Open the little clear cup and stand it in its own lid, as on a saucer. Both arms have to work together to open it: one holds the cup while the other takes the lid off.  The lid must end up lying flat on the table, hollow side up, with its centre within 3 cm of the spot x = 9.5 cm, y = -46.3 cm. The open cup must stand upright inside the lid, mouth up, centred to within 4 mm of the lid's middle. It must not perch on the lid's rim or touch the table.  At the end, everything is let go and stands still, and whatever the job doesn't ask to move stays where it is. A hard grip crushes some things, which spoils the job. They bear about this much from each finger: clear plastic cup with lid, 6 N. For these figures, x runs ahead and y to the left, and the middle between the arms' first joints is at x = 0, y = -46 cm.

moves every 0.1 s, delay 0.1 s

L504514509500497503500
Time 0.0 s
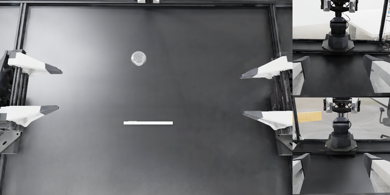C574 R545621288400493499499499600065 L461623291600497501501498400066

L509528518499495506500
L514544530498491509500
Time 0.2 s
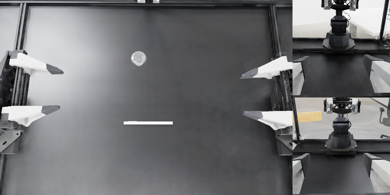C574 R545621288400493499499499600065 L462625292600499502502497400066

L516553536499490511500
L518559540499489512500
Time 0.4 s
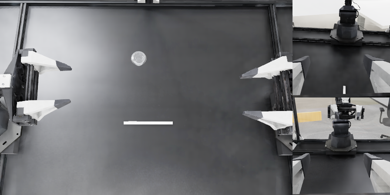C574 R545621288400493499499499600065 L465634297600505508508497400066

L519565542498488513500
L521567544497488513500
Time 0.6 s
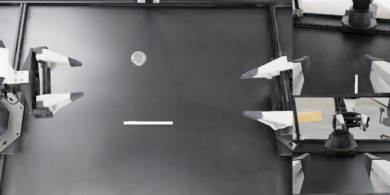C574 R545621288400493499499499600065 L468645305598513515515497401066

L521569545498487513500
L522565544498488512500
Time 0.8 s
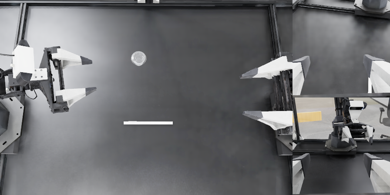C574 R545621288400493499499499600065 L471658312595523521522497403066

L523561543499488510500
L523555539499489508495
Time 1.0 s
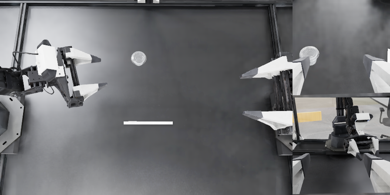C574 R545621288400493499499499600065 L474671319591532527529498404066

L522551536499490507495
L520541529500493504500
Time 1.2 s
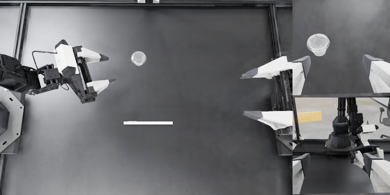C574 R545621288400493499499499600065 L478682325587538532535500406064

L518534523500496501500
L512515514
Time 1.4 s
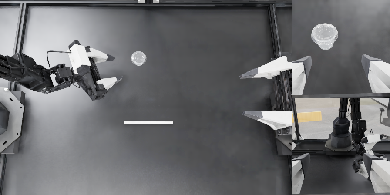C574 R545621288400493499499499600065 L481691329584542535538501408062

L506502508501499498500
L503493504501499497500
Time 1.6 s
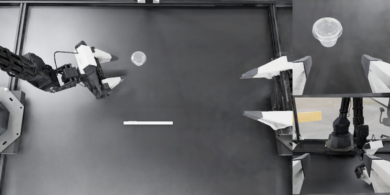C574 R545621288400493499499499600065 L482695331583543535539501408062

L502492503501499497500
L502492503
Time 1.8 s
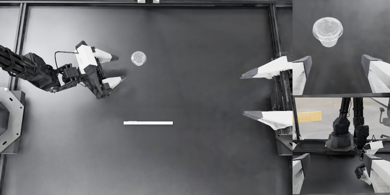C574 R545621288400493499499499600065 L483695331583543536539501408062

L502492502
L502493502
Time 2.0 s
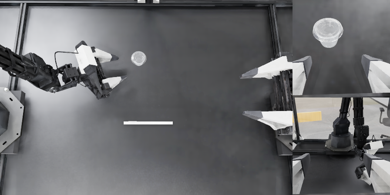C574 R545621288400493499499499600065 L483695331583542536539501408062

L502493503
L501494502
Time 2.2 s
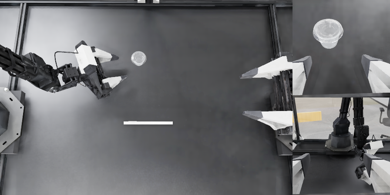C574 R545621288400493499499499600065 L483694331584542536539501408062

L501496502
L500498501
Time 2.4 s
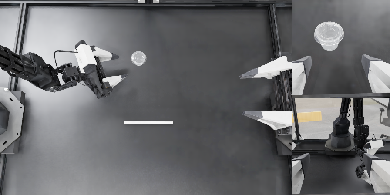C574 R545621288400493499499499600065 L483693332584541536539501408062

hold
hold
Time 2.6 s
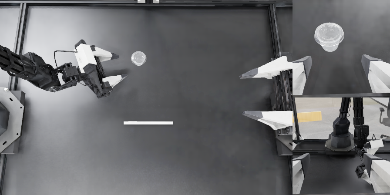C574 R545621288400493499499499600065 L483693332584540536539501408062

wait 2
L502508505
L504516509
L511522513
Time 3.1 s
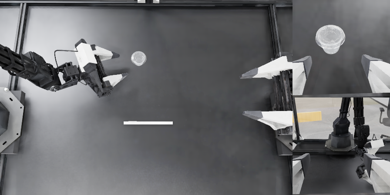C574 R545621288400493499499499600065 L484693333584539537540501408062

L517525514
L522520513
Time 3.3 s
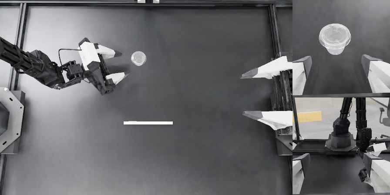C574 R545621288400493499499499600065 L486697336584539537540501408062

L524517511
L520513508499500502493
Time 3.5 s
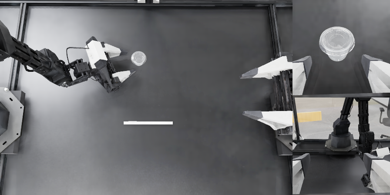C574 R545621288400493499499499600065 L490699338584539537540502408062

L516510506499500502493
L509508502499500502495
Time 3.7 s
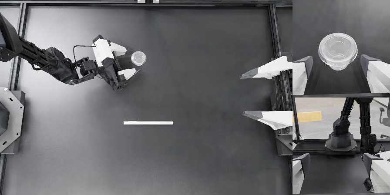C574 R545621288400493499499499600065 L494700340584539537540502408058

L504506499
L501506497
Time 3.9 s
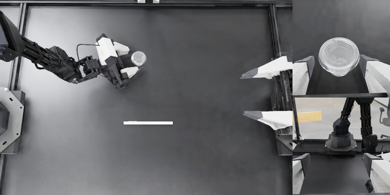C574 R545621288400493499499499600065 L495701341584539537540502408055

L500506497
L500506496
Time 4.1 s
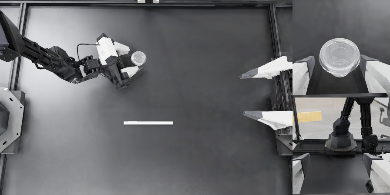C574 R545621288400493499499499600065 L495701341584540538540502409055

L500504497
L501502497
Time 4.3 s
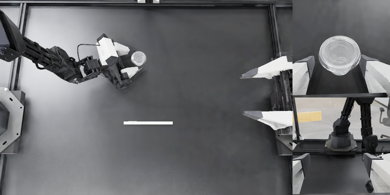C574 R545621288400493499499499600065 L495702341584540538540502409055

L501502498
hold
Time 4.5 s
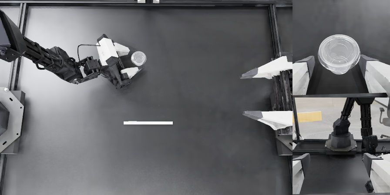C574 R545621288400493499499499600065 L495702341583541537540501408055

hold
hold
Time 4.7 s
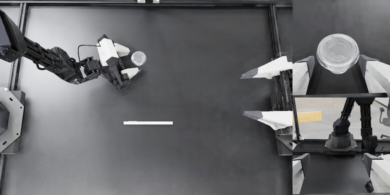C574 R545621288400493499499499600065 L495702341583541537540501408055

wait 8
L500499500500500500495
L500499500500500500495
L500499500500500500495
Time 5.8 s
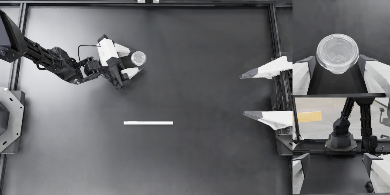C574 R545621288400493499499499600065 L495702341583541537540501408052

L500500499499500500495
L500499500500500500495
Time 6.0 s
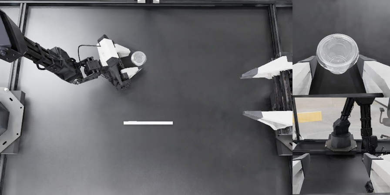C574 R545621288400493499499499600065 L495702341583541537540501408049

L500500500500500500495
L500499500500500499495
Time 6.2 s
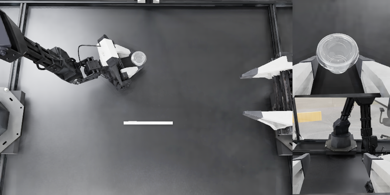C574 R545621288400493499499499600065 L495702341583541537540501408045

L500500500500500500495
L500500500500500500495
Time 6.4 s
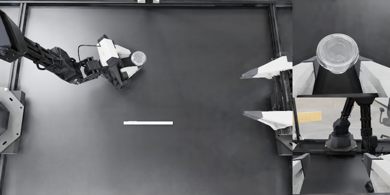C574 R545621288400493499499499600065 L495702341583541537540501408042

L500499500500500500495
L500500500500500500495
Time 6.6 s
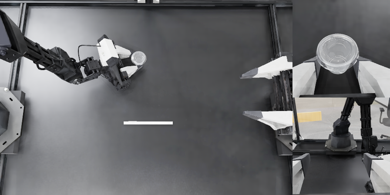C574 R545621288400493499499499600065 L495702341583541537540501408038

L500500500500500500495
L500499500500500499495
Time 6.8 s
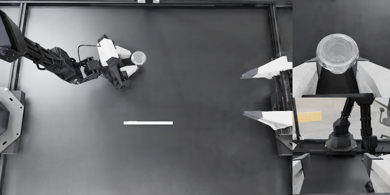C574 R545621288400493499499499600065 L495702341583541537540501408035

L499499501500500500495
L499500500500500500495
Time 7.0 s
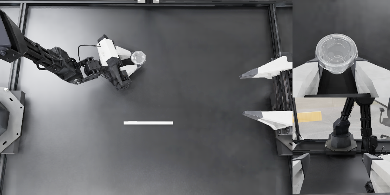C574 R545621288400493499499499600065 L495702341584541537540501408032

L499500500500500500495
L500500501500500500495
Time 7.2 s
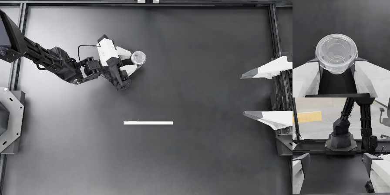C574 R545621288400493499499499600065 L496702341584541537540501408031

L500500501500500500508
hold
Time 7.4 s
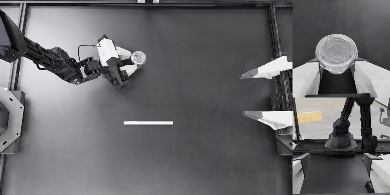C574 R545621288400493499499499600065 L496702341584541537540501408031

hold
R497513502510501499500 L500489498498500499500
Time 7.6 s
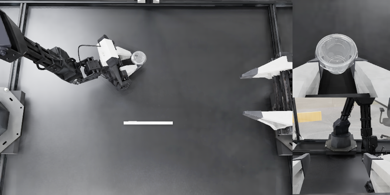C574 R545621288400493499499499600065 L496702341584541537540501408031

R493525503520502498500 L500477494
R485541507531504496500 L500466485488500494500
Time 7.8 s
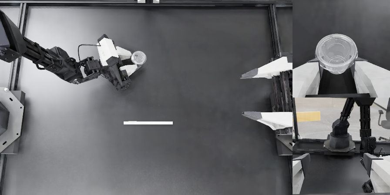C574 R545623288400492499500491600065 L496701340584541536540500408031

R479548510536505495500 L501461475478501490500
R473553514541506494500 L502461463468502487500
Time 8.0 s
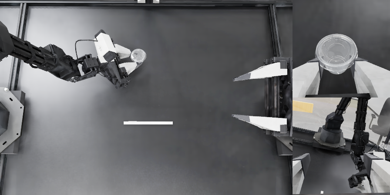C574 R542629289400494500501469595065 L496694338585540534541489409031

R469555516543507494500 L502462456464502485500
R465554518544507495500 L503465449460503483500
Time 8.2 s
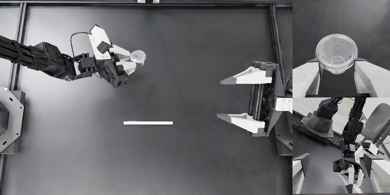C574 R537638291400498502503443582065 L496688332589538526540466415031

R464553519545507495500 L504467447458503482500
R460546519543507496500 L505470446457503481500
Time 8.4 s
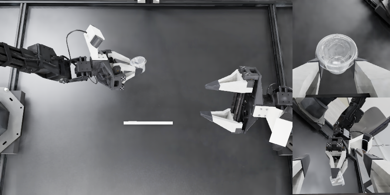C574 R531649294400501505502421562065 L497681323593533517534440428031

R457539519541506497500 L505472448457503481500
R458531517535505498500 L505477451460503482500
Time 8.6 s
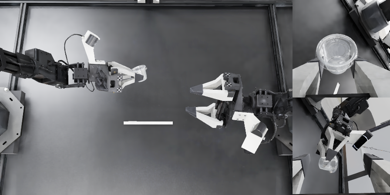C574 R524657297400503509500407537065 L499676314596525508526418449031

R459524516530505499500 L506480455463502483500
R464514512519504500500 L508487466469501486500
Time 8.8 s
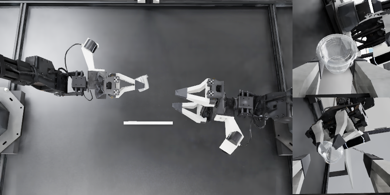C574 R516663299401503512499401514065 L500671306599514502514405472031

R469506510510502501500 L510494474474501489500
R482499507504501501500 L507500487485500494500
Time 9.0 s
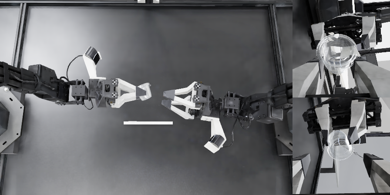C574 R510667301401502513498400503065 L502668299600506500506401491031

R492497505 L504500496495500498500
R497494503 L502502500
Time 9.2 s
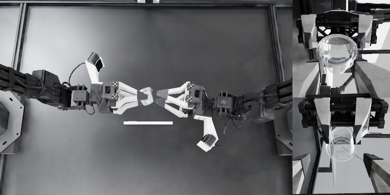C574 R507667302401502514498400500065 L503668297600502499502400500031

R499494502 L502502501
R499494503 L502502501
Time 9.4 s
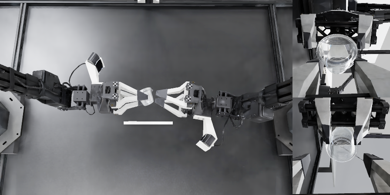C574 R507667302401502514498400500065 L503668297600502499502400500031

R499494502 L502502501
R500494502 L502502500
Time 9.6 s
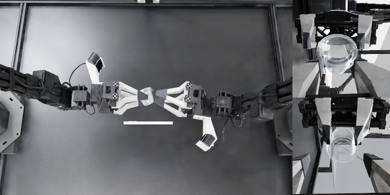C574 R507667302401503514497400500065 L503668297600502499502400500031

R500494501 L500502501
R500495501 L500502501
